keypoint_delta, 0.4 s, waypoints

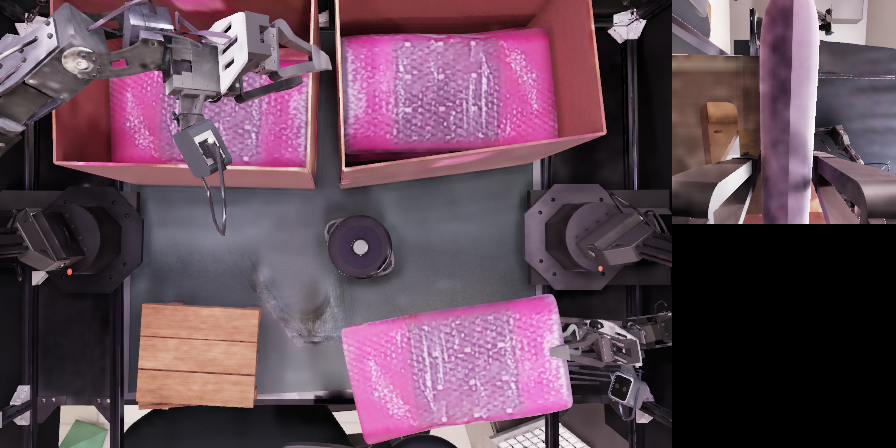R 362 778 -194, -98 -2 -18, 2 -100 -1, 32. L -30 502 179, 83 56 9, 56 -83 0, 53. Camera 921, 0 100 2, 100 0 0

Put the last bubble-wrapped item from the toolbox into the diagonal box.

R500475500501471499499535500 L467507417492523509472520507
